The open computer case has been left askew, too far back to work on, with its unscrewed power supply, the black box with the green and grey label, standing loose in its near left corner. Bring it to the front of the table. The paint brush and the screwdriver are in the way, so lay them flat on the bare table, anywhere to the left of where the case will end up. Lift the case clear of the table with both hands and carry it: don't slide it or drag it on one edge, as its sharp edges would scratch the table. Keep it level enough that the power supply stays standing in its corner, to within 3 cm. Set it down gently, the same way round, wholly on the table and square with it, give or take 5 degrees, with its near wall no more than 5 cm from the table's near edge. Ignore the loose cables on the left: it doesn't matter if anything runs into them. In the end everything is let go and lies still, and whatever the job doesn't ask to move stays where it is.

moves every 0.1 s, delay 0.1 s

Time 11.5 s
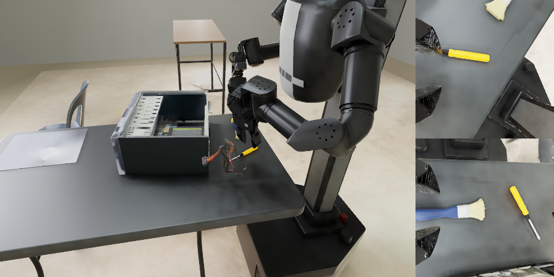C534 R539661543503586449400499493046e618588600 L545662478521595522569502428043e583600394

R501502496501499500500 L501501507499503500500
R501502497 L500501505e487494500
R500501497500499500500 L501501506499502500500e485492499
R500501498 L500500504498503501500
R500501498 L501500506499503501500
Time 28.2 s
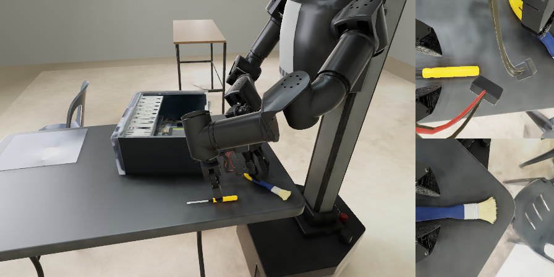C534 R554674441537586465433499426041e548608545 L513678420522597501508499400041e556576393

R495489510499503500500e493496514 L490493503499504502500
R494489510500503501500 L490493502499504503500
R496489508499502501500 L491493502500503502500
R489478520498505501500 L478483505499507504500
R481467532498509500500 L462473507498511507500
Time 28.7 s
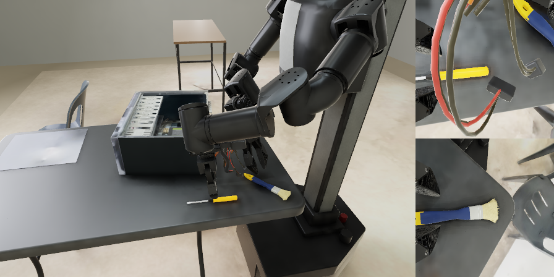C534 R551668446534586462429497430041e546606553 L508674421519598498501498400041e553573394

R478463537498510500500 L454466511499513509500
R479463538497510501500 L454466510498513509500
R479466540497510501500 L454466510498513509500
R479467541497511500500 L454466511498513509500
R477468541497511500505 L455465510498513509500
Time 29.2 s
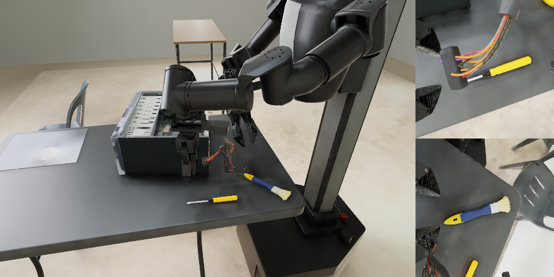C534 R540651465526584453418494444041e547603573 L486659425503600492478492403041e543564403

R477469542498511501505 L455465511498514509500
R476470543498511501506 L456465513498514509500
R477469542497511501500 L458465515498514509500e489466516
R476469543497512501500e523489532 L462465520497515510500e491467514
R476469542498512501500e525489529 L465465520495515510500
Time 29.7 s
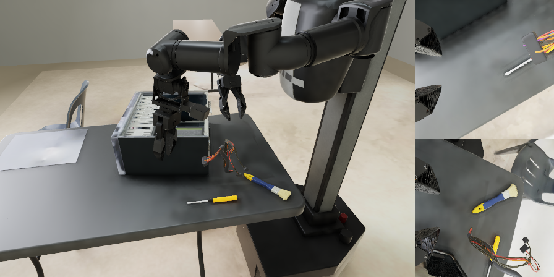C534 R528635486515582445408491461048e554596592 L464642432485598491457485411041e536550413

R477471541498512501500 L473468531496515509508
R477472540497512501500 L478469539497515509508
R486483526498508501500 L488481529499511506509
R494493512500504501500 L495491514499506504505
R500497504500502500500 L499497505499503502500
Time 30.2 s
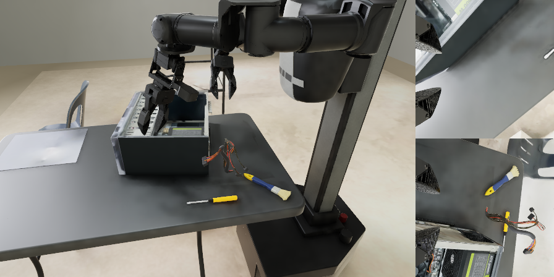C534 R519623503504580440403488478048e564592603 L453628445469595491441473424050e534541418

R499498504 L499497506500503501500e501491499
R499498504500502500500 L498496506500503502500e501490500
R499498503 L497496503499502502500
R500498503499502500500 L499498503500502501500
R500499503 L499497504500502501500
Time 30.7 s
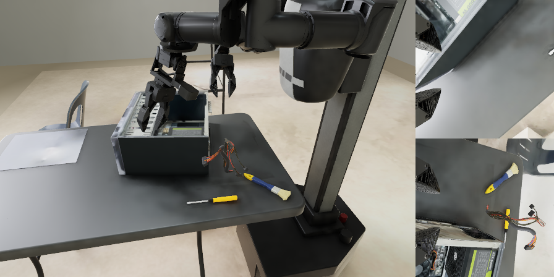C534 R518622504502580440403488481048e565592604 L453627448466594491439471427051e534538418

R500499502 L498497505500502501500
R499498502500501500500 L498497505500502502500
R499498503500502500500 L499498505500502502500
R500498503 L499498505500502501500
R500499502 L498498504
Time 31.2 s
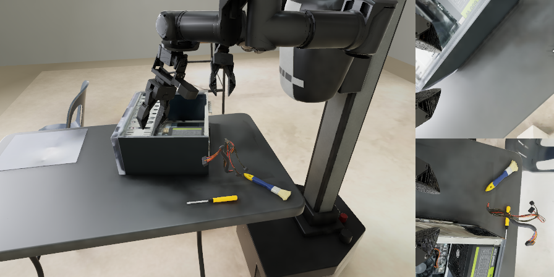C534 R517621505500579439402488484048e567592604 L452625449464593492437469429051e534538417

R500499502500501500505 L498497505500502501500
R500498503500501500505 L498497504
R500498502 L499498504
L500499503
Re503503498
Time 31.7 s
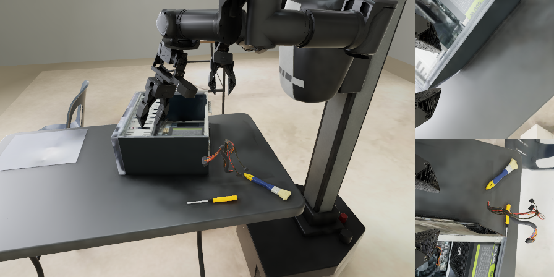C534 R517620506499579439402487485052e567592604 L451624451463593492436469430051e534537418

Re503503498
hold
hold
R496500502500502500500e502502499
R486501505500505502500e501505496
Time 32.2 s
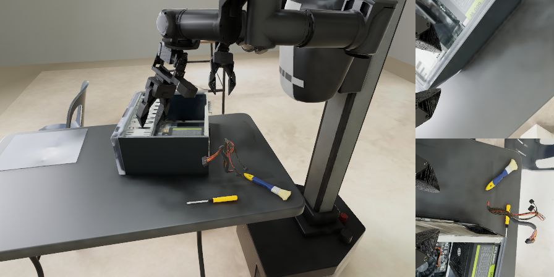C534 R517620506499579439402488485052e568593603 L451624451463593493436469430051e534537418

R472502508501508504500e500508493
R459503513502512505500e498510489
R450503518502516506500e497513486
R445503523502518506500e498515483
R443504528502520506500e497516480
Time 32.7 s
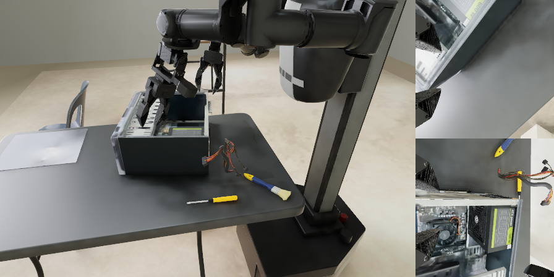C534 R498621513479580444402479505052e567597599 L451624451463593493436469430051e534537418

R442503534503523507500e496516478
R446504537503524506500e495516476
R452504538503523505500e494515474
R458505539503523504500e494514473
R464505539503523504500e493513473
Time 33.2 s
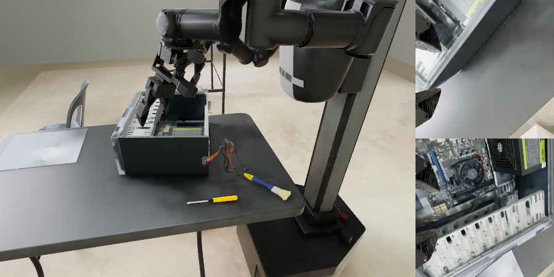C534 R470623533450579464416466542052e565605587 L451624451463593493436469430051e534537418

R471505537503521503500e494511473
R478505532503519502500e493510474
R484505528503518502500e494508476
R489504522503515501500e495506479
R493504516503511500500e495504483
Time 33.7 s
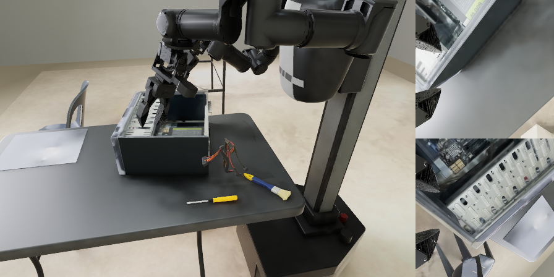C534 R457624552437577491439458567052e562610575 L451624451463593493436469430051e534537418

R495503511502508501500e497503487
R498502505501505500500e499502492
R500501502e499501496
hold
hold
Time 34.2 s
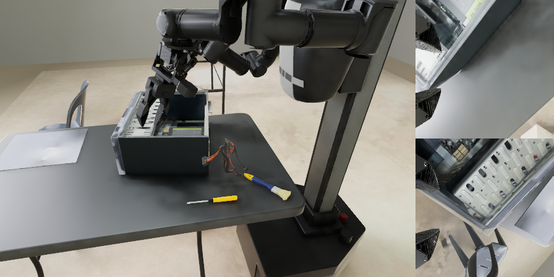C534 R455625556436576499446455572052e561611570 L451624451463593493436469430051e534537418

hold
hold
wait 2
R498506500 L499506502
R496511501 L497511503500500501500
R497513503 L497515503499500502500
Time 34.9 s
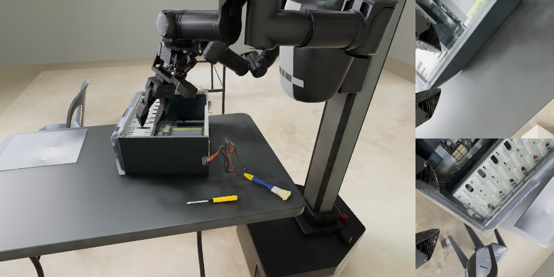C534 R455626556436576499446455571052e561611570 L451625452462592493436469430051e534538418

R498513503499500500500 L499516502
R498514502 L500516503
R499515503 L499516502
R499515503 L499516501500500501500
R499515503 L499517502
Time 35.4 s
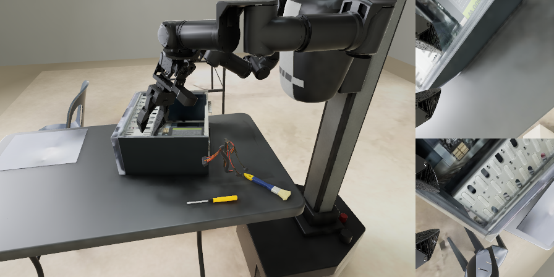C534 R453633556435576498446456572052e564613568 L450632453460592492437467430051e533542420

R499515502 L499517501
R499513502e504500506 L499514501
R500512501e504499509 L501514500
R501511502 L501514500
R502512500 L501514499
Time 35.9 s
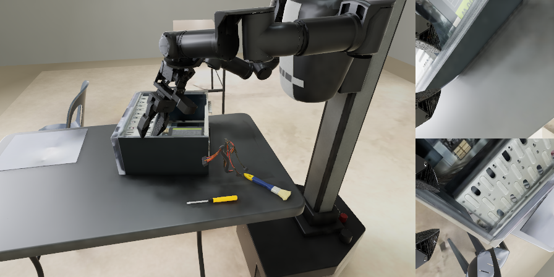C534 R452639557435576498446456572052e566613568 L449639454460591493437467430051e533546421

R501511501 L500512499
R501509501 L500511499
R501508501e503499508 L501510499e501511499
R501508501e502498509 L501510499e501511499
R501506502 L502509502
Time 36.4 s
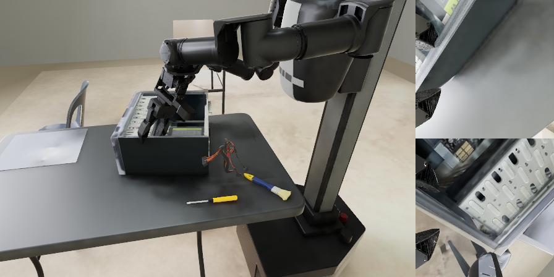C534 R452644557436577498446456572052e568614568 L449644454460591492437466431051e533550421

R501506500 L500507500
R500506500 L500506501
R500505501 L501506500
R500504501e501498507 L501506499
R501505501e501498508 L500506499
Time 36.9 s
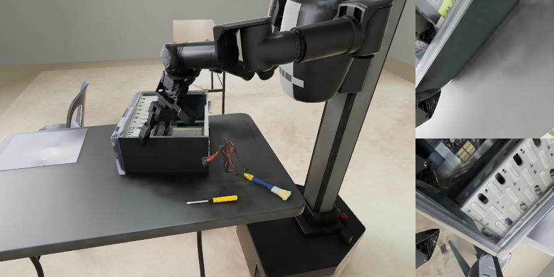C534 R452646557436577498446456572052e569614569 L449647454460591493437467430051e533552422

R501504501 L500507499
R501504500 L501507500
R500505500 L501506499
R500505501 L501506499
R501505501 L502507499
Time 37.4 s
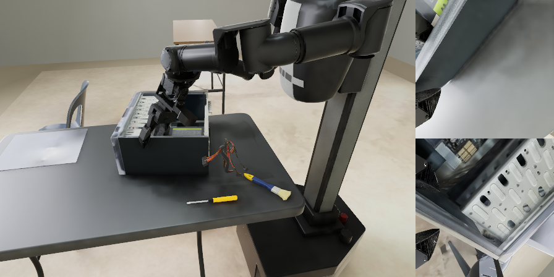C534 R452648557436576498446456572052e569613570 L449649454460591493437466430051e533553422

R501505501 L502508500
R501505501e501498507 L503508500
R500503501500500500460e500498507 L503506500500500500460e501507499
R500500501501499500460 L503505500500500500460e501506498
R500499500500499500460 L503503500500500499460
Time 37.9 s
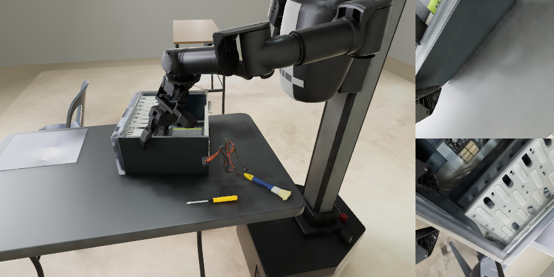C534 R452650558436577499446456572035e570613572 L449651454459591492437466430036e534555422

R501500498500500500474 L502501501500501499473
R501500498500499500475 L502501501500501499473
R501500498500499500475 L502501501499500500473
R500500498 L502501501
hold
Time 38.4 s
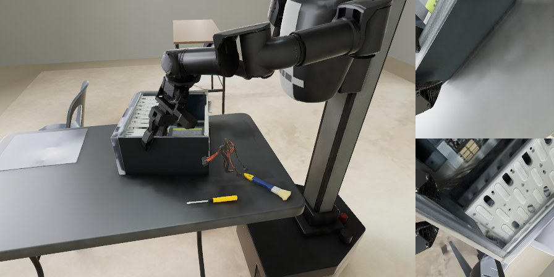C534 R452650558436577499446456572026e570613572 L449651454459591492438466430028e534555422

R500499498 L501500501
R500499498
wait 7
R499498498 L500498501
R499496498 L500497501
R499496498 L500497501
R498497498 L500497501
R498497499 L500497501
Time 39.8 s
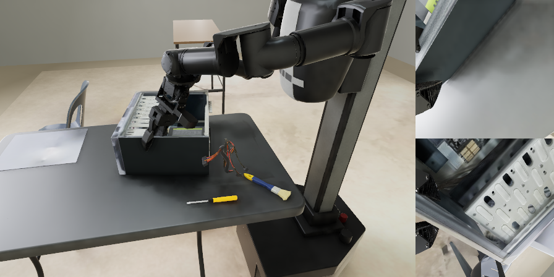C534 R453650558436577499446456572026e570613572 L449651454459591492438466430028e534555422

R498496499 L500497501
R498496498 L500497501
R498497499 L500497501
R498497499 L499497501
R498497499 L499497501
R498496499 L499497501
R497496499 L499496501
R497496499 L499496501
R498496499 L499496501
R498496499 L499496501
R497496499 L499496501
R497496499 L499496501
R498496499 L498496501
R498496499 L498496501
R497496499 L498496501
R497495499 L498496501
R497494499 L498495501
R497495498 L498495501
R497495499 L498495501
R497495499 L498495501
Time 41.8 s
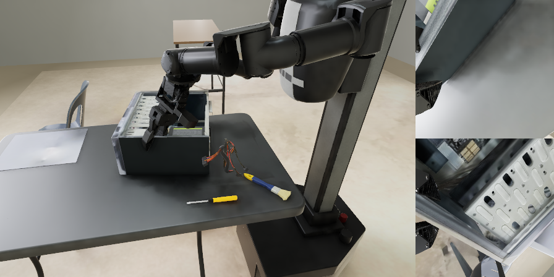C534 R453650558437577498445457572026e569613573 L449651454460591492437466430028e534555422

R497495499 L498495501
R497495499 L498495501
R497495499 L498495501
R497495499 L498495501
R497495499 L498495501
R496494499 L497495501
R496493499 L497494501
R496494499 L497494501
R496494499 L497495501
R496494499 L497495501
R496494499 L497495501
R496494499 L497495501
R496494499 L497495501
R496494499 L497495501
R496494499 L497495501
R496494499 L497493501
R496493499 L497492501
R496491499 L497490501
R496489499 L496488501
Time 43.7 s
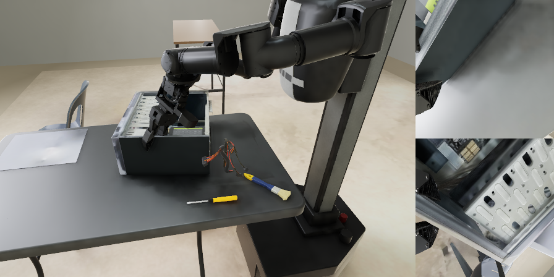C534 R453650558437578498445457572026e569613573 L450650453460591492437466430028e534555422

R495487499 L495486502
R495486499 L494485502
R494484500500500503490 L493484502
R493482500501500504490 L492483503
R492481501501500504490 L491482503
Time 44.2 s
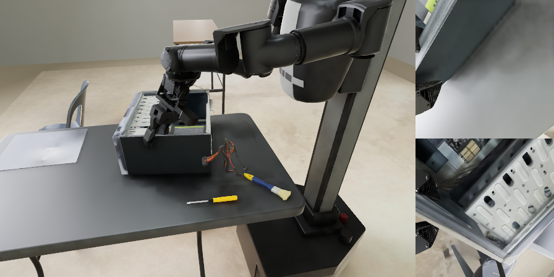C534 R454649557439579498444459572026e568612574 L451649453462592491437467430028e534553422

R491479501501500504490 L490481504501501503490
R490477501501500505490 L489480504501501503490
R489476501501500505490 L487479504501501504490
R488475502501500506490 L487479504501500504490
R488474502501500506490e495501494 L487479505501500504490
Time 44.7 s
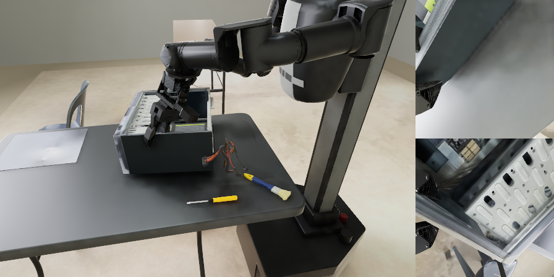C534 R455648557440580498443460572026e567611575 L452647453463593491436468430029e534552421

R489475502501500505490e496501493 L487479505501500504490
R488476502501500505490 L487479505501500504490
R490479502501500505490 L490480505501500504490
R492481503501500505490 L492481505501500504490e501498494
R496482503501500505490 L496484506501500504490
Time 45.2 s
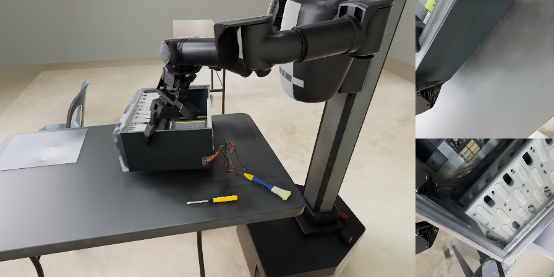C534 R455645557440580497443459572026e567612573 L453644452464593491436468430029e534551420

R500483504501500505490 L500487508502500504490
R502485505501499505490 L503488508502500504490
R503485504501499505490e511503499 L505488507502499504490
R502484504501499505490e510503498 L503488507502499504490
R501484504501499505490 L502488507501499504490
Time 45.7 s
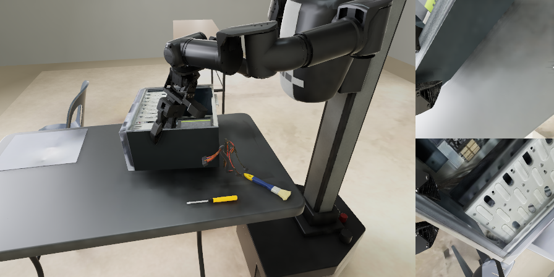C534 R459644557439579496443459571026e571612575 L459643453463592490437467429029e535553415

R502484504501499504490 L503488507501499503490
R502485504501499504490 L504488507502499503490e502494491
R500485503501499505490 L502488506502499504490e502492492
R501485503501499505490 L501488506501500504490
R502484503501499505490 L501486506501499504490
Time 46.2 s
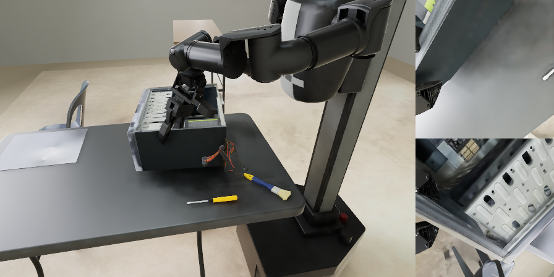C534 R464644558439579495441459570026e576613576 L466644454463593490438468428029e537554411

R502484503501499505490 L503487506501499504490
R500485502501499504490 L501488506501499504490
R501485503501499504490 L502489506501499503490
R502485503501499505490e510501500 L503488507501499503490
R503485503500499505490e512501500 L505489507502499504490
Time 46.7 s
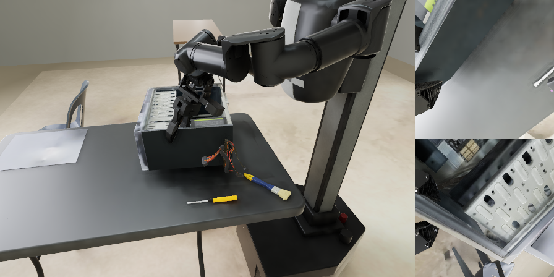C534 R469644559439579495440459569026e580613577 L472643455463592489440467427029e539556407

R501485502501499504490 L503490506502499504490
R501485503501499504490 L503489506502499503490
R502486503501499504490 L504488506501499503490
R503486503501499505490 L505489506501499503490
R502486503501499505490 L503490506501499503490
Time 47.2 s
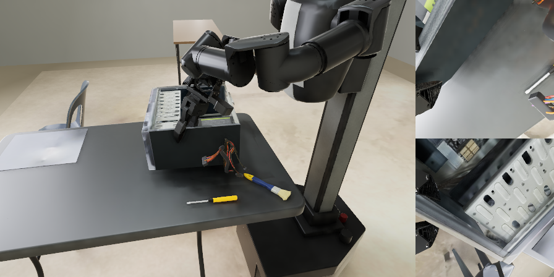C534 R474644560439579493439459568025e586612578 L478643455463592488441467426029e541557404

R502486502501498504490 L504490506501498503490
R502485502501498504490 L505490506502498503490
R503486502501498504490 L506490506502499503490
R502487501500499504490 L504490505501499503490
R502487501501499504490 L504491505501499503490
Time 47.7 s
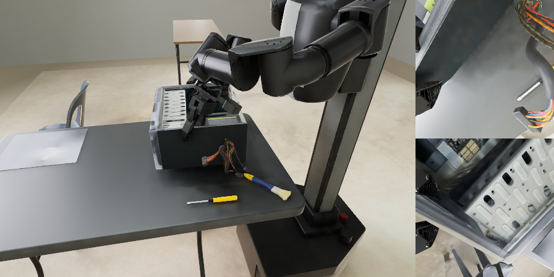C534 R479643561439579492438459567025e592612580 L485643456463592488442467425029e543559401

R503486501501498505490 L505491505501498503490
R504486501501498505490 L507491505501498503490
R502487501501498504490 L505491505501499503490
R501487501501498504490 L505491505501499503490
R502486501501498504490 L505490505501498503490
